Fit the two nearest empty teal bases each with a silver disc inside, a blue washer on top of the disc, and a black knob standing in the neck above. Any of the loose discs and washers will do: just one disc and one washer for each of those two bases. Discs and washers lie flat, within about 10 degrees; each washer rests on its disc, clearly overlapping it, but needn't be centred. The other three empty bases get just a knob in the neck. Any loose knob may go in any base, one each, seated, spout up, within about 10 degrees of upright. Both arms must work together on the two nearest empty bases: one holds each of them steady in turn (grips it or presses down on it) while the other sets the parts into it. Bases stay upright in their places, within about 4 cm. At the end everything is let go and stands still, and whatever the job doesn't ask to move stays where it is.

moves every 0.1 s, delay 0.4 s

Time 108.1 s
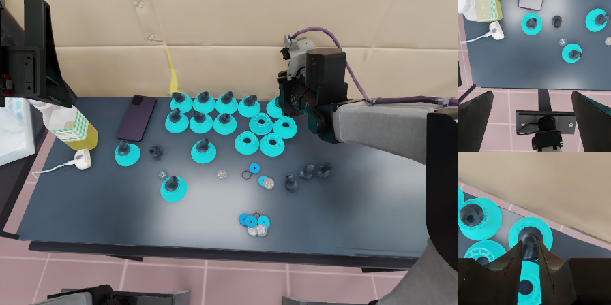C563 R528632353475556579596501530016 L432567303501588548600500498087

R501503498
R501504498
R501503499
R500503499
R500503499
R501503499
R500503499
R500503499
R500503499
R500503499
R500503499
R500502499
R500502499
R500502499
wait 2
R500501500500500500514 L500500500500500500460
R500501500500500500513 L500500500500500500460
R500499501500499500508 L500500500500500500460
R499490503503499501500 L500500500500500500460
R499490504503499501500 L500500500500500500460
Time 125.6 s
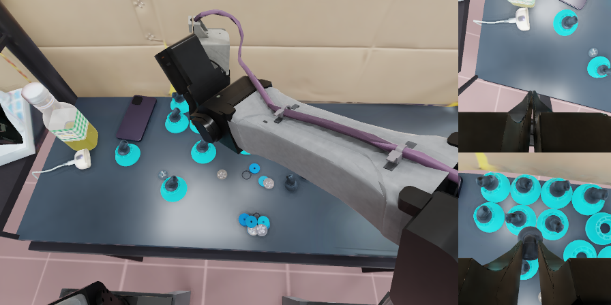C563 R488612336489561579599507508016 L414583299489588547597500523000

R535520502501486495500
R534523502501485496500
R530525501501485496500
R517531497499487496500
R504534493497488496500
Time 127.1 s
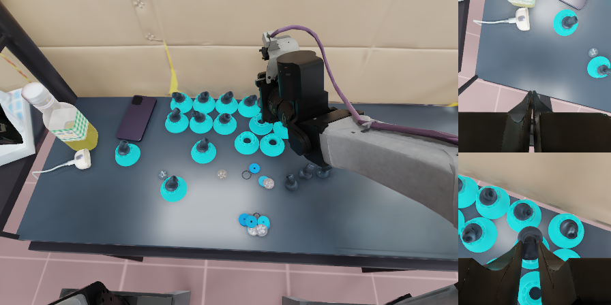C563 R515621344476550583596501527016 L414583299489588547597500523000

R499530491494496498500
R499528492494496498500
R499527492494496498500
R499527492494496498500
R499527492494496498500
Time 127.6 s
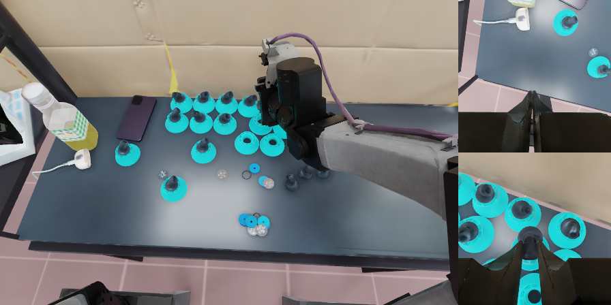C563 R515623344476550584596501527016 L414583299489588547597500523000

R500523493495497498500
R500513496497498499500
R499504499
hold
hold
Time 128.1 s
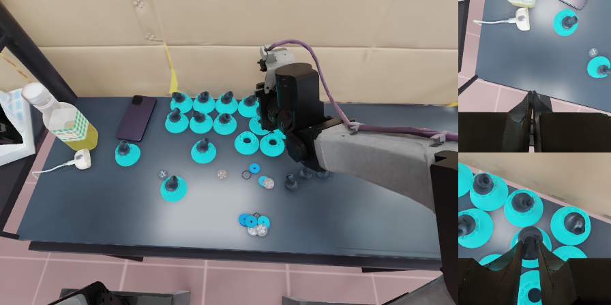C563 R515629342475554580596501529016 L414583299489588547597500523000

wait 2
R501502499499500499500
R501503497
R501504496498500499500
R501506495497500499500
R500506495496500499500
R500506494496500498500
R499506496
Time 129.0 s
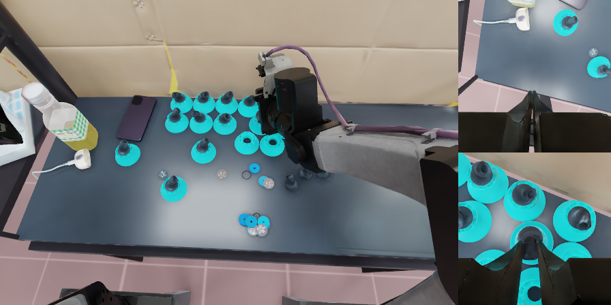C563 R515631342474555580595500530016 L414583299489588547597500523000

R499505499
R499505498
R499505498
R499505498
R499505498
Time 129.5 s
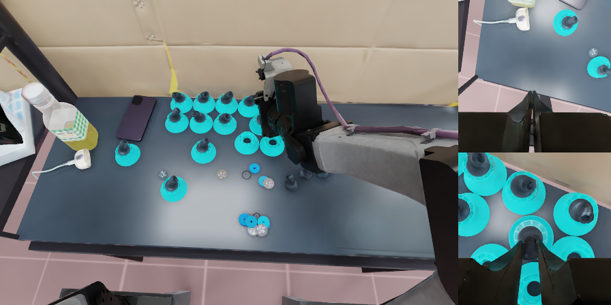C563 R515632340475557578595500530016 L414583299489588547597500523000

R499505498
R499505498
R499505498
R499504498
R499504499
R500504499
R501504499498500500514
R500504499498500500513
R500502500499500500508
R498491503
R499491503
R499491503
R497467508507500503500
R495443512513500505500
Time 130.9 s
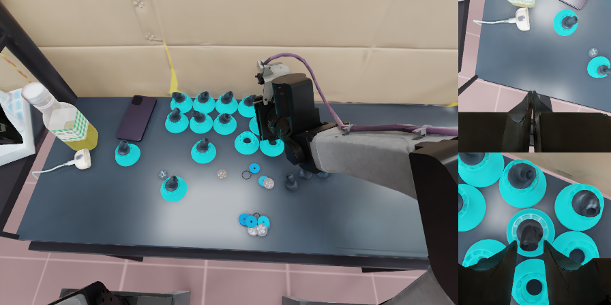C563 R516636339476560576595500530028 L414583299489588547597500523000

R500440498511499504500
R505446484508498502500
R506466481503498501500
R509484471499497499500
R510494464497496498500
R512492460497496498500
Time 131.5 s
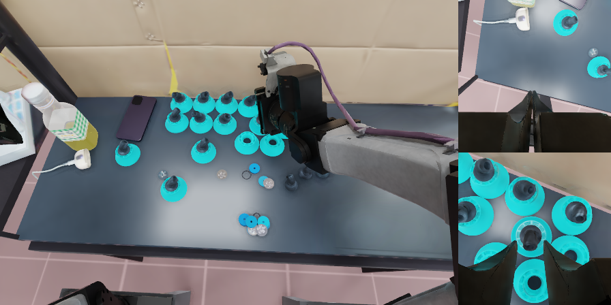C563 R516622339474554580595500530028 L414583299489588547597500523000

R512487461499496499500
R512488461499496499500
R513492461498496499500
R513495461497496499500
R514496461497496499500
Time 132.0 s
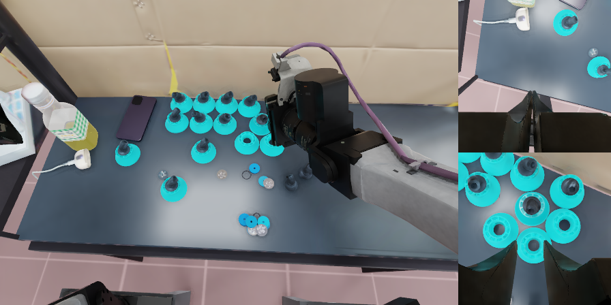C563 R520618325473558577594499534028 L414583299489588547597500523000

R512497467498497499500
R509506475497497499500
R507515482496497498500
R506518486495498498500
R504517490495499499500
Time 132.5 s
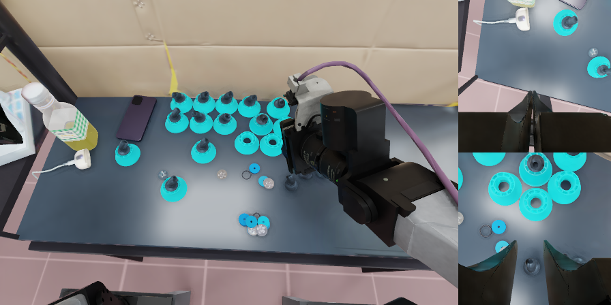C563 R526616309472563573593499537028 L414583299489588547597500523000

R503516494496499499500
R503518495496499499500
R502518496496500499500
R502516497496500499500
R502514497497500499500
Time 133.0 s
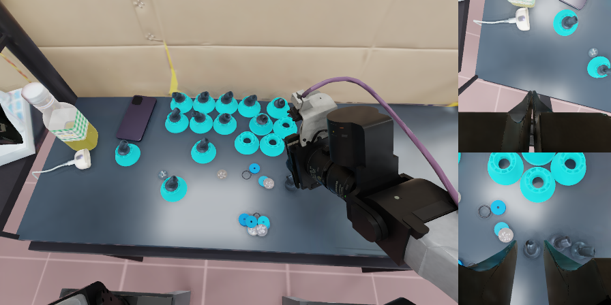C563 R527620305471566569592499539028 L414583299489588547597500523000

R502514497
R502514497497500500500
R502512496497500499500
R502509497
R502506497
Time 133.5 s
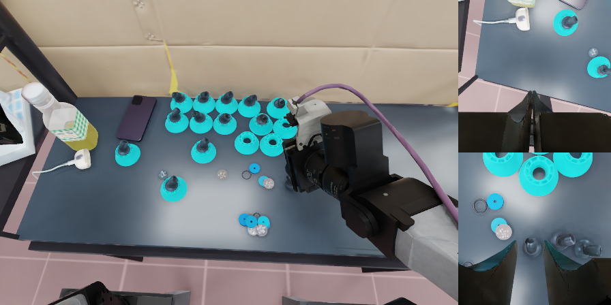C563 R527625304472569567592499540028 L414583299489588547597500523000

R502505497
R502505498
R502505497
R502504498
R501503499
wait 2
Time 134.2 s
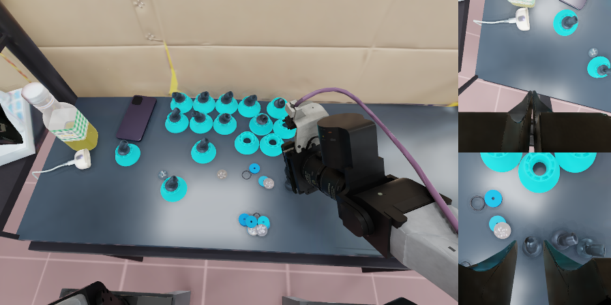C563 R528627303473570565592499540028 L414583299489588547597500523000

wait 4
R500507499497500500500
R501514498495500499500
R501517497494500499500
R500515498495500499500
R500512499496500499500
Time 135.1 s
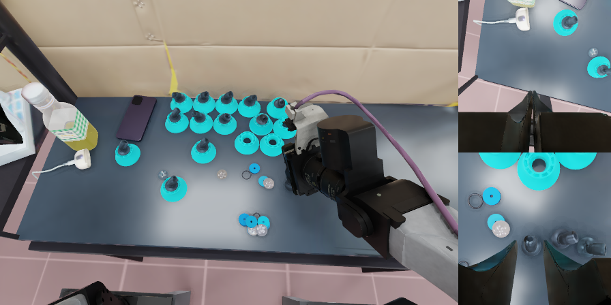C563 R528628303473571565592499539028 L414583299489588547597500523000

R500510499497500499500
R500506499
R500505499498500499500
R500507499
R500508499497500499500
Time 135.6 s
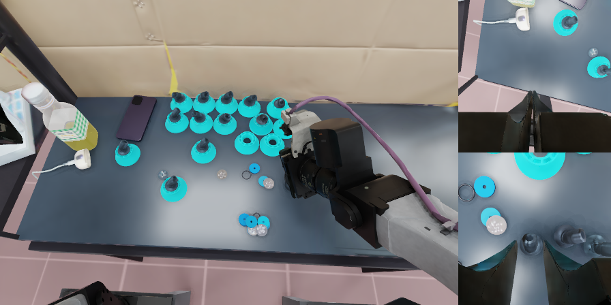C563 R529635302475577559592500539028 L414583299489588547597500523000

R500507499
R500504500
hold
hold
hold
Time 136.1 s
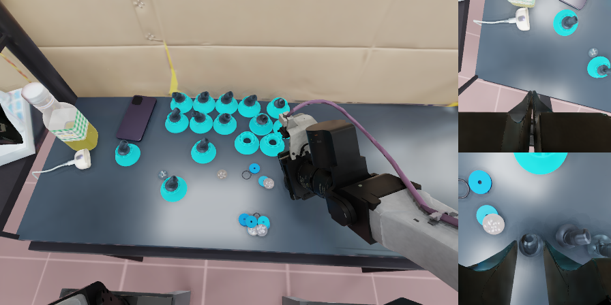C563 R529638302475579557592500539028 L414583299489588547597500523000

hold
R499500500500500500494
R500500500500500500494
R500500500500500500489
R499499500500500500489
R499499500500500500490
R500500500500500500492
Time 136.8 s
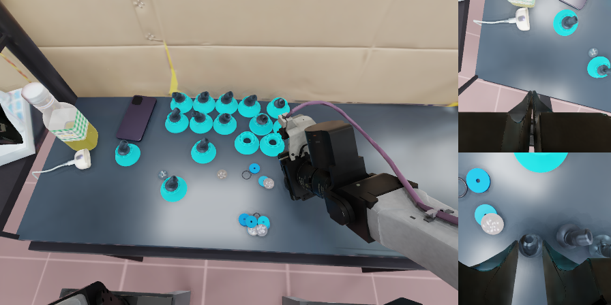C563 R529639302476579556592500539023 L414583299489588547597500523000

R500500500500500500495
R500499500500500500495
R499488504504500501504
R498476508508500503500
R498469521511501504500
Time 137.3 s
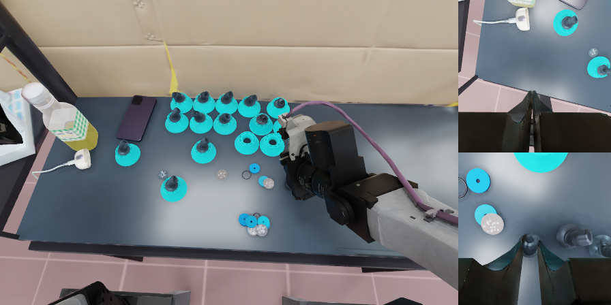C563 R529639302476579556592500539016 L414583299489588547597500523000

R498467533511502504500
R498472536510502503500
R498472543510502503500
R500476544509502503500
R501476546510502503500
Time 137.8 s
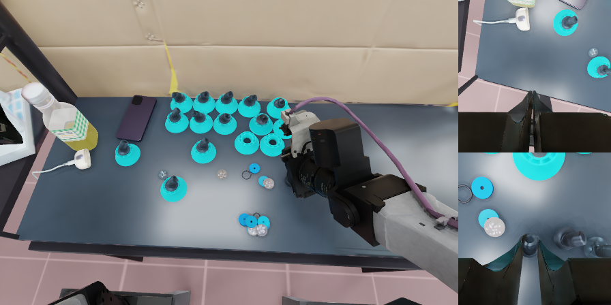C563 R529634305475575561592500538016 L414583299489588547597500523000

R501475547510502504500
R501476548510502504500
R501477548510502503500
R501480546510502503500
R501482543510502503500
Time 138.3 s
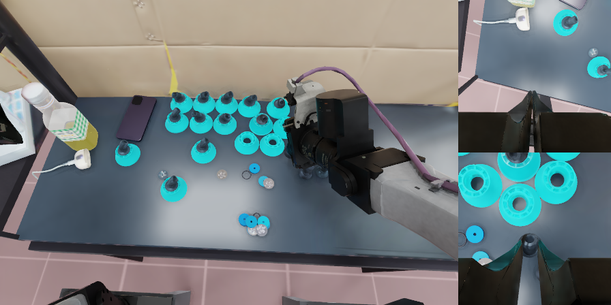C563 R529628321475567570594500534016 L414583299489588547597500523000

R501484538508502503500
R501494525506501502500
R500501516504501502500
R500506509502501502500
R501509504
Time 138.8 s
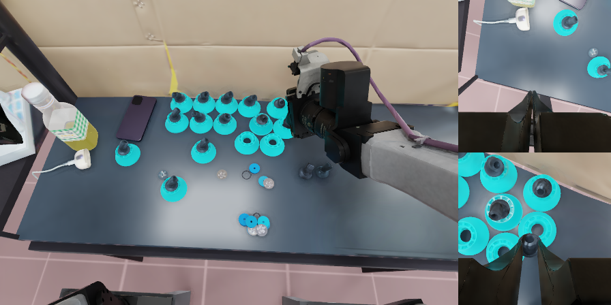C563 R530624337475559577595500531016 L414583299489588547597500523000

R501509502
R501508499
R501510498
R501510499
R501512499
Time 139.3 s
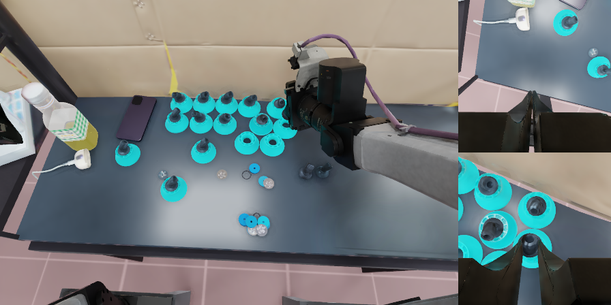C563 R530625341475555580595499531016 L414583299489588547597500523000

R501512498
R501509498
R501506499
R501503499
R501503499
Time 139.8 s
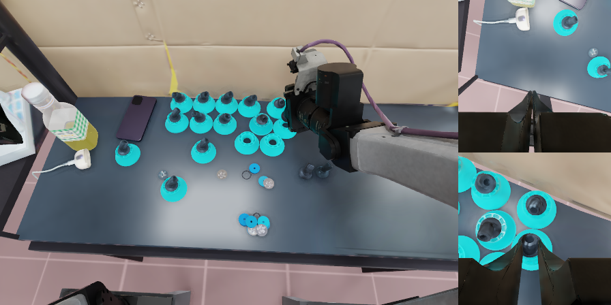C563 R530628341475555580595499531016 L414583299489588547597500523000

R501503499
R501502499
R501502499
R500502500
hold
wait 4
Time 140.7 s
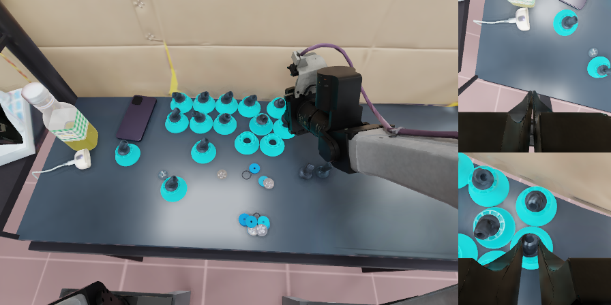C563 R530630341475555579595500530016 L414583299489588547597500523000

R501501499
R502504497499500500500
R502506495497500499500
R502507495497500499500
R501508496497500499500
R501509496497500499500
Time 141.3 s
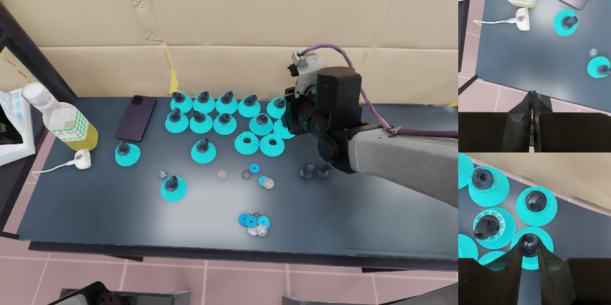C563 R530630341475555579595501530016 L414583299489588547597500523000

R501508496
R501505497
R501503498
R501503498
R501503498
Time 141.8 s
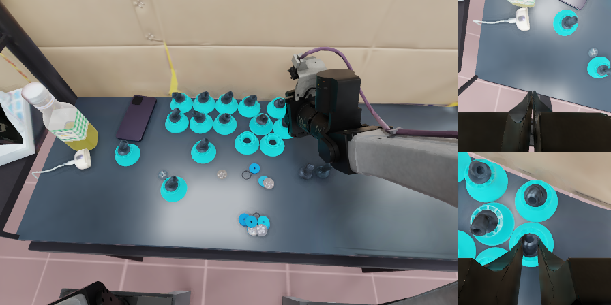C563 R530632340475557578595501530016 L414583299489588547597500523000

R501503498
R501502498
R501502499
R501502499
R501502499
R501502499
hold
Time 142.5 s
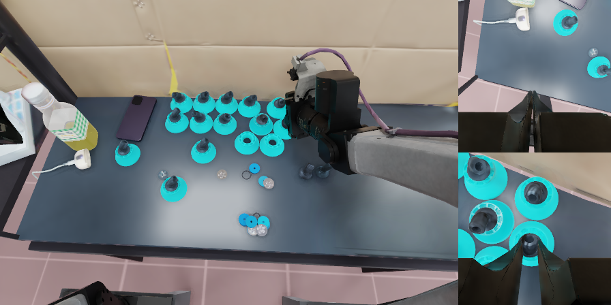C563 R530632339475558578595501530016 L414583299489588547597500523000

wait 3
R500501499499500500521
R500501499499500500521
R500499502501500500514
R499494504
R499494503
R499495503
R498472508507499500500
R497449513511499501500
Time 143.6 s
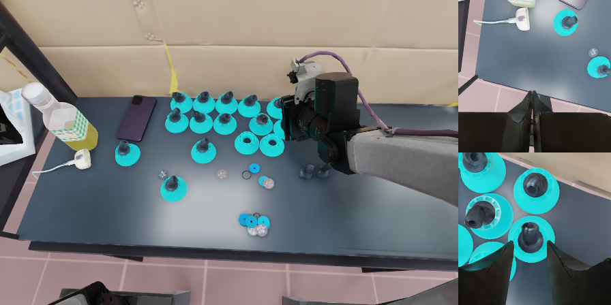C563 R531634338475560576595501530036 L414583299489588547597500523000

R493449507506495497500
R490451502501491493500
R485464493496488490500
R482473486494486489500
R477477482493484489500
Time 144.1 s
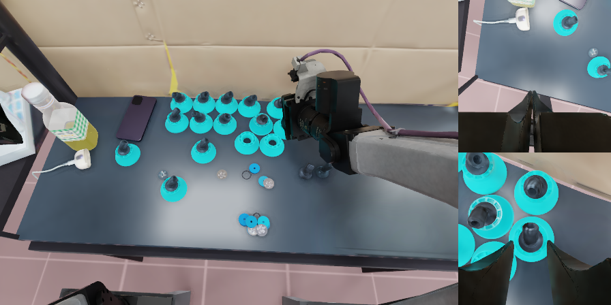C563 R531630338475560576595501530036 L414583299489588547597500523000

R477479482493484489500
R478480483493484489500
R478482482493484488500
R479487481492485488500
R480493480490485487500
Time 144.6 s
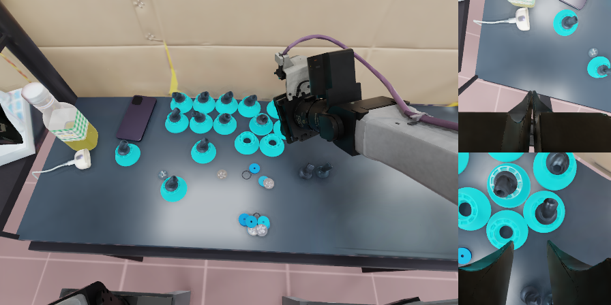C563 R527628327475579556589496545036 L414583299489588547597500523000

R481499480489485487500
R482504479488485487500
R482503480488485487500
R482503482489485487500
R484505488490486488500
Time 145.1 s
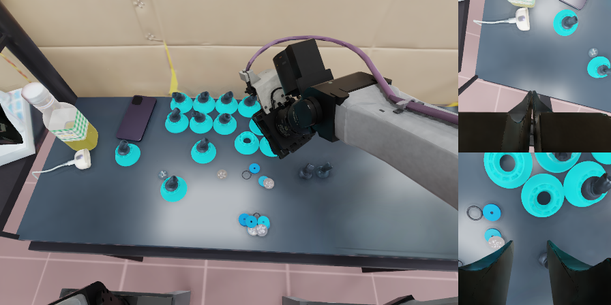C563 R521626315479591535579495562036 L414583299489588547597500523000

R487508492490487489500
R492505499495491493500
R495506502499494496500
R497504502501496497500
R498507500500497497500
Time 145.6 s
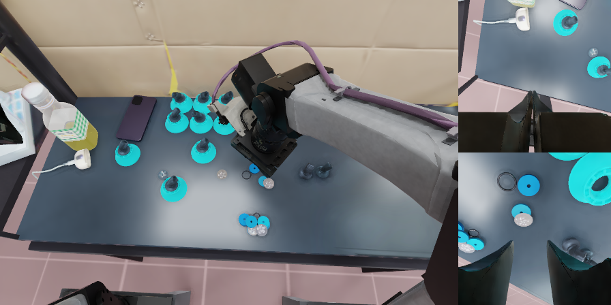C563 R516631304491599510565498576036 L414583299489588547597500523000

R498509499499497497500
R499509498499497497500
R499509497499497497500
R500510496499497498500
R500512494498497497500
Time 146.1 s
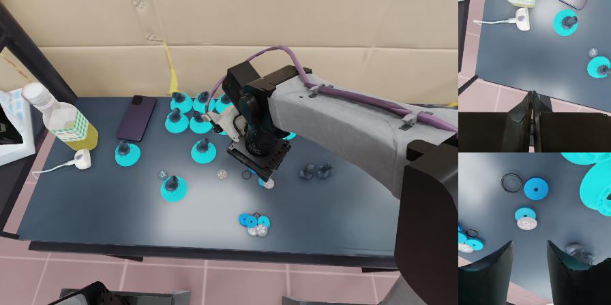C563 R515635303495600505562499578036 L414583299489588547597500523000

R500509494498498497500
R499506496499498498500
R499503497
R499503497499498498500
R499503496499498498500
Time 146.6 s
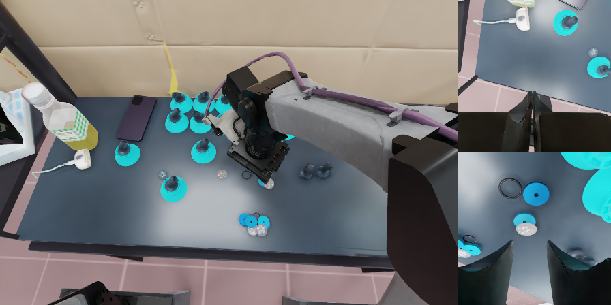C563 R516638303496600503562500579036 L414583299489588547597500523000

R499502497500498498500
R499502497
R500501498
hold
hold
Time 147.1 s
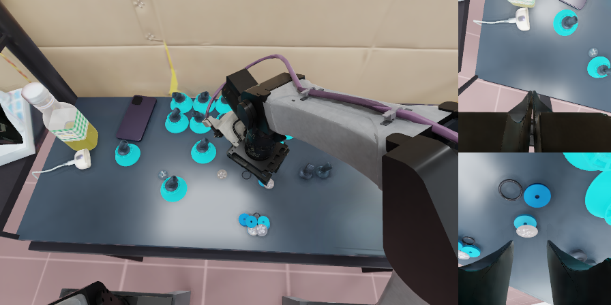C563 R515638303497600503561500579036 L414583299489588547597500523000

hold
R500505499499499500500
R500508499498499499500
R499511498
R499509499498500499500
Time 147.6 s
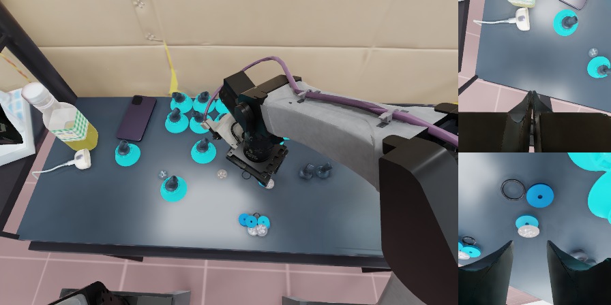C563 R515639302498600503560499580036 L414583299489588547597500523000

R499507499
R500507500498500500500
R500507500498500499500
R499506500
R499502501
R498498503
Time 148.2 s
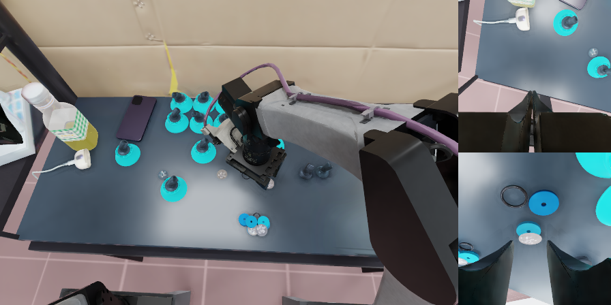C563 R516642301500600500560500580036 L414583299489588547597500523000

R498498503
R498498503
R498498503
R498498503
R498498503
R498498503
R498498503
R498498503
R498498503
R499498502
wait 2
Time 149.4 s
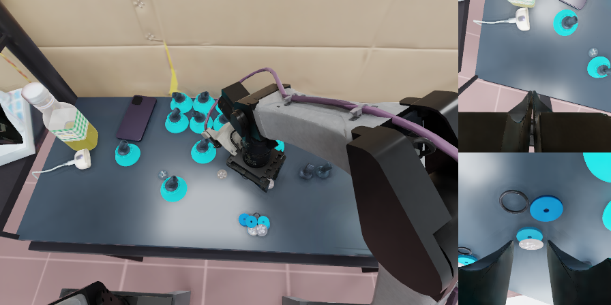C563 R516644301501600498560501580036 L414583299489588547597500523000

hold
R500500500500500501495 L500500500500499500506
R500500500500500501495
R500500500500500500492
R500500500500500500492
R500500500500500500492
R500500500500500500492
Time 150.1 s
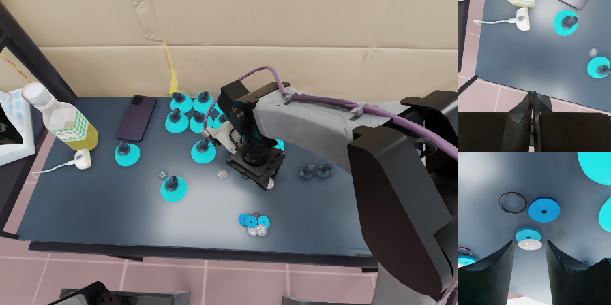C563 R515644301501600499560500580031 L414583299489588547597500523000

R500500500500500500492
R500500500500500500495
R500500500500500500495
R497487506504502503506
R493474513508503505500
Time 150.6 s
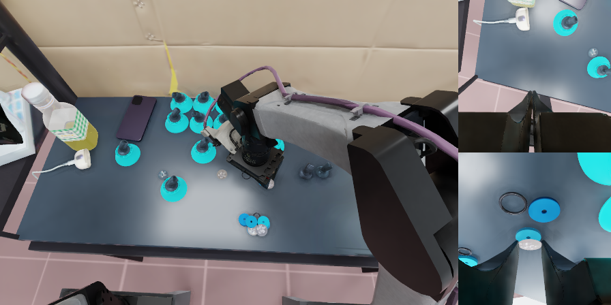C563 R515644301501600499560500580024 L414583299489588547597500523000

R492472514509503506500
R494476511506510504500
R499486504501517502500
R502489501499523502500
R504490499498526502500
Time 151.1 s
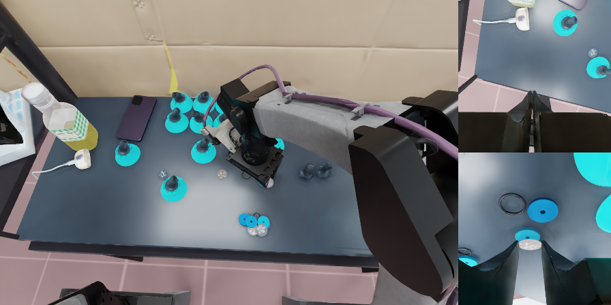C563 R514642303499600502560499580024 L414583299489588547597500523000

R505488501498528502500
R504487503498529502500
R503487505498530503500
R504488507498530503500
R504491508497530503500 L509500500502499499500
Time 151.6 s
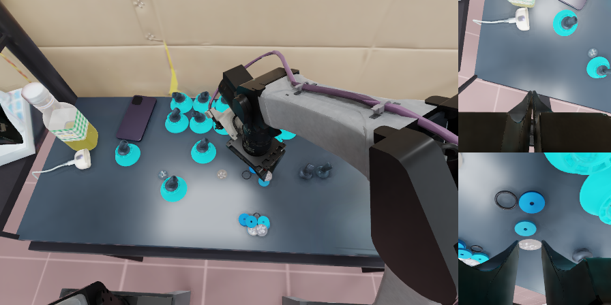C563 R515637304499600503576499565024 L414583299489588547597500523000

R503493510497530503500 L519500500504498498500
R503496510497527502500 L531506502504496496500
R503498509496525502500 L538511504503494494500
R502498508496522502500 L537515504502493493500
R502499508497521502500 L536518504500491492500
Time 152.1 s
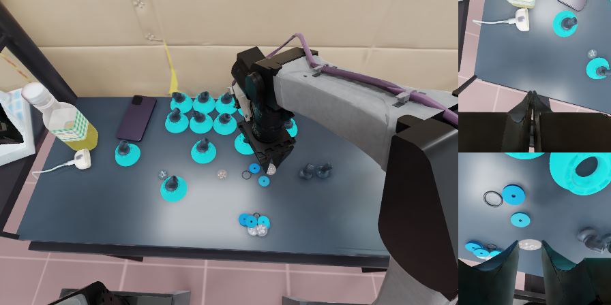C563 R517632308498600502593501536024 L416584299488587548597500524000

R502499509497521502500 L537517504501491492500
R503499509497521502500 L538516506501490491500
R503499509497520502500 L537518505500490492500
R503499508497520502500 L536521506499490492500
R502499509497519502500 L536524506498490493500
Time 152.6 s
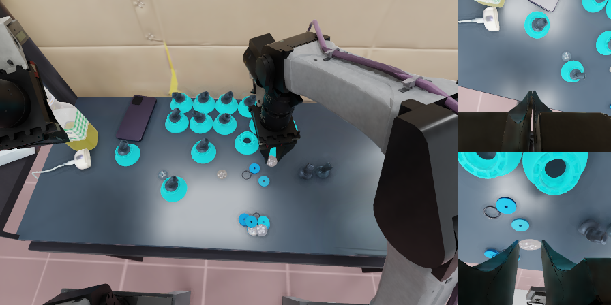C563 R518631312497600500599503511024 L432590303494586551596491527000

R502500507497516502500 L526520504497491494500
R502501507497516502500 L527520504497491494500
R503500507497517502500 L530520506499491494500
R503500509497519502500 L537522506499492494500
R502500507497515502500 L524518502498493496500
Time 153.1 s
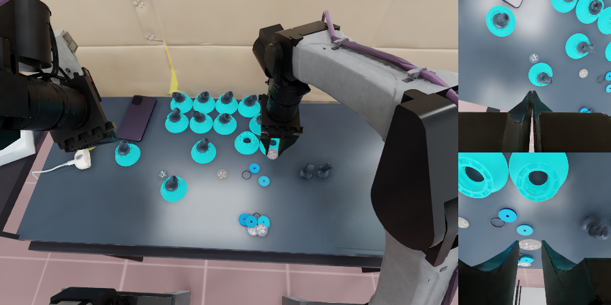C563 R519630315496600500600504491024 L446596306498586551593482533000

R502501507497515502500 L524518503498492496500
R502501507497516502500 L528519505499492495500
R503501509497519502500 L536523506499492494500
R503501507497515501500 L523520501497493497500
R503501507497516501500 L523519502497492497500
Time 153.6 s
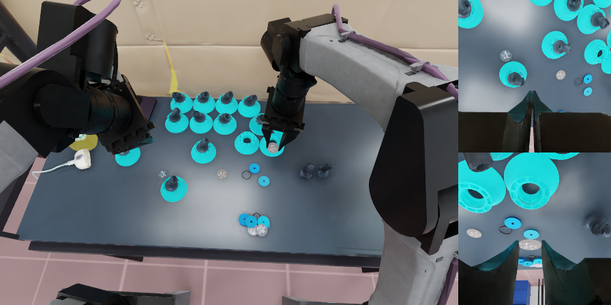C563 R520629319495600499596505473024 L459602309501585552588474540000

R502501507497517501500 L527518505499492496500
R503501509497519502500 L536522506499492495500
R503501507497515502500 L523520501498493497500
R503501507497515502500 L523520502498493496500
R503502507497516501500 L526520504500492496500
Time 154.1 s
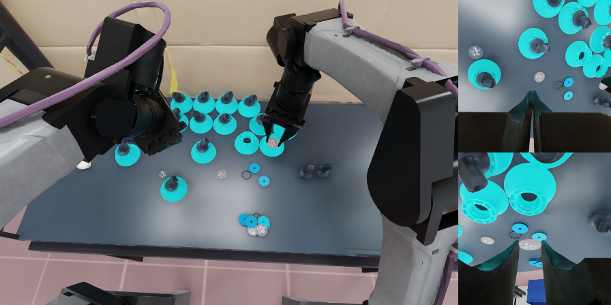C563 R520629322494600498591505459024 L471607312504585553584468544000

R503502509496518502500 L535524505499492495500
R503502506497515501500 L522521501498494498500
R503502506497514501500 L522517504499493497500
R503502505497515501500 L528512509501493495500
R503502507497516502500 L537514510502493493500
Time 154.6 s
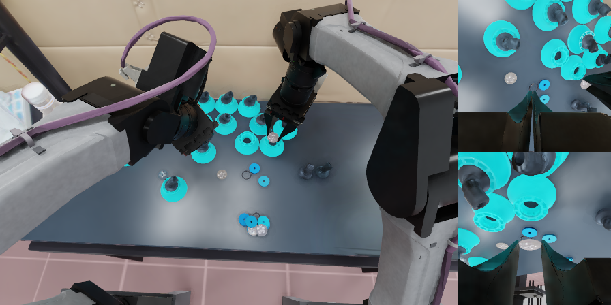C563 R521629325492600498582505442024 L486614315508583555578460549000

R504503505497514502500 L529509509501494495500
R503503505497514502500 L529508510502493494500
R503503505497514501500 L534508513503492493500
R503503506497515501500 L539511513503492492500
R503503504497513501500 L529509510502493494500
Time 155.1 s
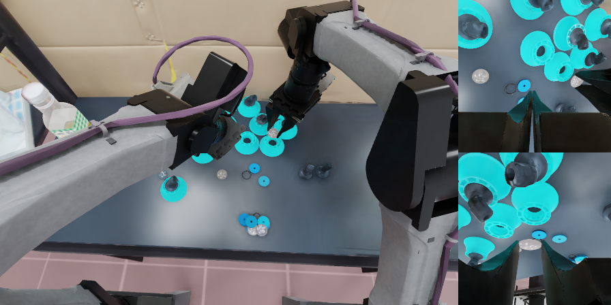C563 R522629327491600498573505432024 L497620317510583555572456553000

R503508500496512501500 L521510508501493495500
R503513498495510501500 L517509507502493495500
R503516495494509501500 L516511505501493495500
R504518492493509500500 L513513502500494497500
R504517492494507500500 L508512501500495498500
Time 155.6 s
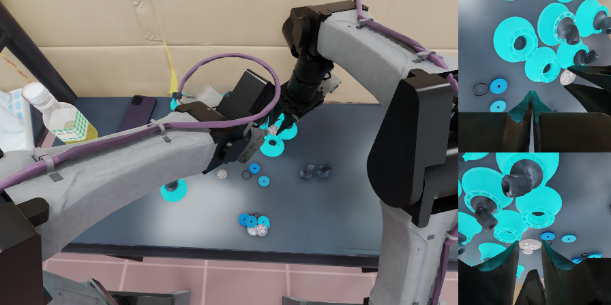C563 R522629329491600498562504422024 L508627319512581557564449558000

R504517493495506500500 L505513501
R504516494495504500500 L501513500
R504516493495504500500 L499517497498499503500
R504517494495503500500 L497520496498500504500
R504516494495503500500 L497520496498500503500
